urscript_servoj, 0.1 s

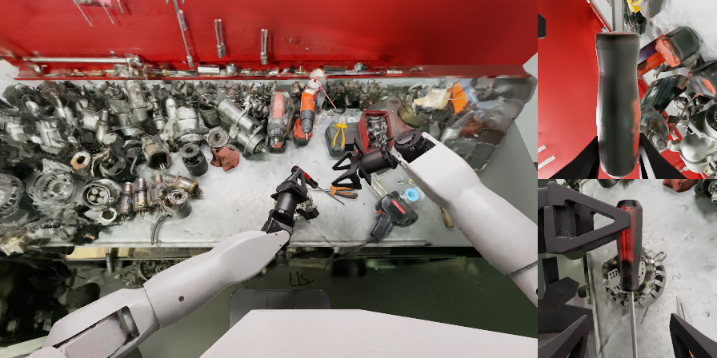R joints -13 -41 35 88 -15 -28 65, 482 -143 220, -7 76 -65, 91 -22 -35, 62. L joints 9 29 -63 -91 -95 36 11, 494 -31 202, 92 -34 -18, 4 56 -83, 29. Torso joints -47. Base. Head 0 66. Camera 160 60 934, 40 0 -92, 0 -100 0
servoj([-0.2322, -0.7207, 0.6065, 1.5369, -0.2670, -0.4950, 1.1299]) # right
rq_move(78) # right
servoj([0.1609, 0.5013, -1.0995, -1.5967, -1.6506, 0.6242, 0.1876]) # left
rq_move(173) # left
set_torso([-0.047])
set_base([0.000, 0.000, 0.0000])
set_head([0.0003, 1.1589])

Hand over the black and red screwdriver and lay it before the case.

servoj([-0.2319, -0.7185, 0.6130, 1.5369, -0.2670, -0.4950, 1.1299]) # right
rq_move(79) # right
rq_move(217) # left
set_base([0.000, 0.000, -0.0001])
